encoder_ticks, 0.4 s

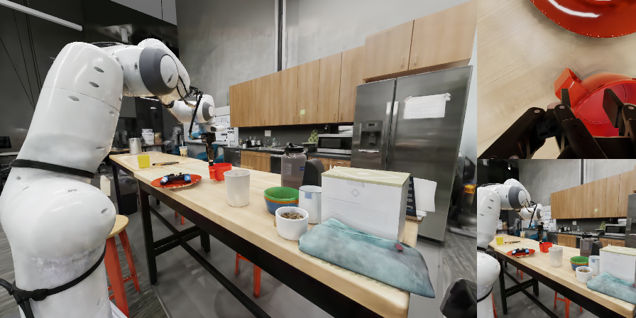R joints -1 19 20 -92 -6 115 64, 652 194 107, 8 4 -100, 69 72 8, 40. Camera -87 -420 269, 85 51 -15, 51 -86 -4
2038,2261,2278,1006,1975,3358,2778,40

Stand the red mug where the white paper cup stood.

1990,2322,2270,1098,2004,3332,2660,40
